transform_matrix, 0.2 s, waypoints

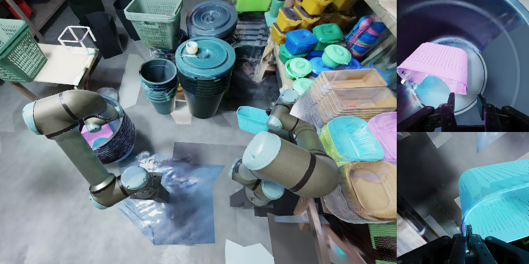R 427 -429 762, 21 -18 -96, 58 81 -3, 3. L 461 801 549, 24 22 -94, 70 -72 1, 39. Camera -162 32 1639, 47 1 -88, 6 -100 2
right matrix: -0.786 0.579 0.215 0.427 0.550 0.815 -0.184 -0.429 -0.282 -0.027 -0.959 0.762; gripper: 0.003
left matrix: 0.677 0.696 0.240 0.461 0.659 -0.718 0.223 0.801 0.328 0.007 -0.945 0.549; gripper: 0.039

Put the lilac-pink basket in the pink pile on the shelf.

right matrix: -0.704 0.643 0.301 0.423 0.598 0.766 -0.237 -0.460 -0.383 0.013 -0.924 0.839; gripper: 0.000
left matrix: 0.677 0.696 0.239 0.461 0.659 -0.718 0.223 0.802 0.327 0.007 -0.945 0.491; gripper: 0.040
